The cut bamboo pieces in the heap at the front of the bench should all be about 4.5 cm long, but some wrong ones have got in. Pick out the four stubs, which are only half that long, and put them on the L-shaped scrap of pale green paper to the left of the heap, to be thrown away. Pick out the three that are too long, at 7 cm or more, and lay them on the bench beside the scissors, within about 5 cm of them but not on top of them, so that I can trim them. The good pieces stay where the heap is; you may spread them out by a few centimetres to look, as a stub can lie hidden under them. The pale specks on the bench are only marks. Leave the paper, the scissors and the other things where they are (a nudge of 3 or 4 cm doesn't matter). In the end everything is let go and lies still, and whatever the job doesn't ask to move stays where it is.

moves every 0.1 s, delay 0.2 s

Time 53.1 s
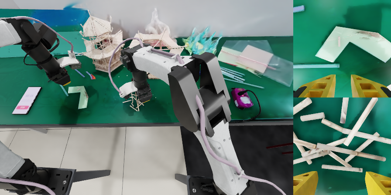C560 R493629328499600500458499591054 L406610337498600500565501424018

R501507499
R501507498
R501505498
R501504498
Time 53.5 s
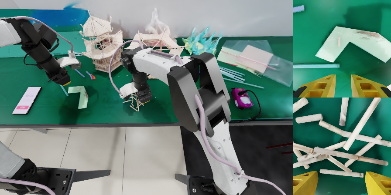C560 R493631328498600501458499591054 L406610337498600500565501424018

R501503499
R501503499
R501503499
R501504499
R501503499
R501503498
R501503498
R501503499
R501503499499500499495
R500503499499500499495
R500503499500500499495
R500503500500500499495
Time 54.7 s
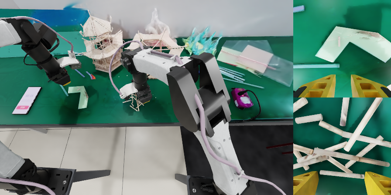C560 R493631328498600501458499591052 L406610337498600500565501424018

R500503500500500499495
R500503500500500500495
R500503501500500500495
R500503501500500500495
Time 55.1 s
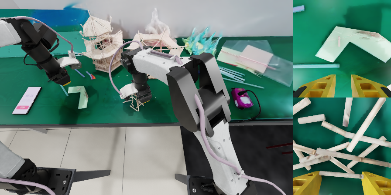C560 R493631328499600500458500591046 L406610337498600500565501424018

R500503501500500500495
R500503501500500500508
R498492503502500501500
R497482505504500503500
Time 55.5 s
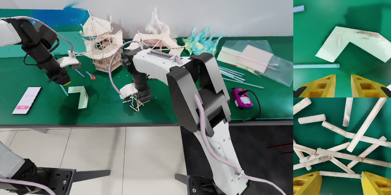C560 R493631328499600500458500591045 L406610337498600500565501424018

R495470507507500505500
R494457509510500506500
R501465511507500504500
R509473513503500502500
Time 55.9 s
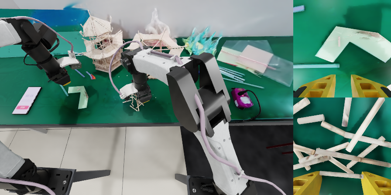C560 R493631328498600501458499591045 L406610337498600500565501424018

R509481513501500501500
R505488514501500500500
R503495513
R503499509500500500500
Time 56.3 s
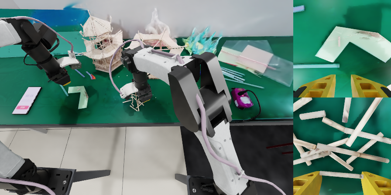C560 R494630329499600500457499590045 L406610337498600500565501424018

R503496508
R503498507
R504498506
R504498506
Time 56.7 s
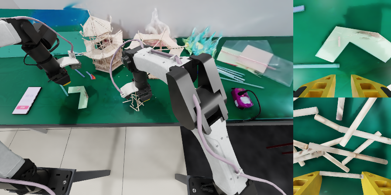C560 R494631329499600500457500590045 L406610337498600500565501424018

R504498506
R504498506
R504498506
R504498506
R504498506501501500514
R504498505501501500511
R503498503501501500505
R502498501
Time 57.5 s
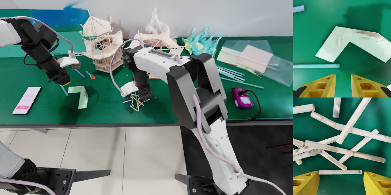C560 R494631331499600500457500590054 L406610337498600500565501424018

R501498500
hold
R499487502502500501500
R497476504505500503500
R496461507508500505500
R494447509511500507500
R493447504510508507495
R491450497509516507495
R491460491506522506495
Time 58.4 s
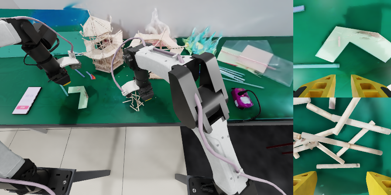C560 R495629332499600502458498591055 L406610337498600500565501424018

R491470488504526505495
R490473487503528504495
R488471486503529505495
R487468486504529505495
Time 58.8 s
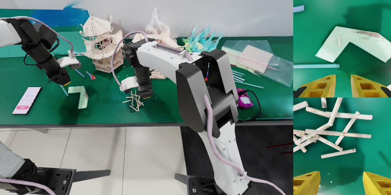C560 R496625331498600504477495597048 L406610337498600500565501424018

R488468485504529505495
R488468485504529505495
R488468485503529505495
R489469485503529505495
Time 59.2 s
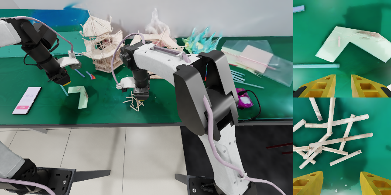C560 R494624327499600504503496600041 L406610337498600500565501424018

R489469485503530505495
R489469484504530505495
R489469484504530505495
R489469483503529505495
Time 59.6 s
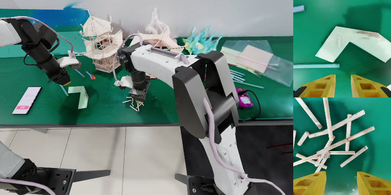C560 R493624324500600503530497595034 L406610337498600500565501424018

R489469484503529505495
R490470484503529505495
R489470484503529505495
R489471483503529505495
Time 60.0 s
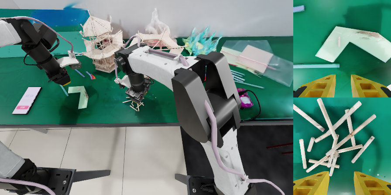C560 R492623320502600502555497583027 L406610337498600500565501424018

R489471483503530505495
R489474483503530505495
R489476484503530505500
R489479485502529506500
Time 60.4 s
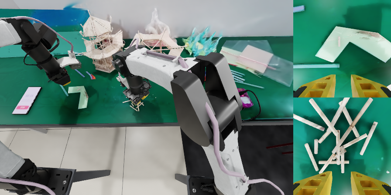C560 R491623317503600501576497565020 L406610337498600500565501424018

R490481487502529506500
R489482490503529506500
R488482493503529507500
R487480494503521507500
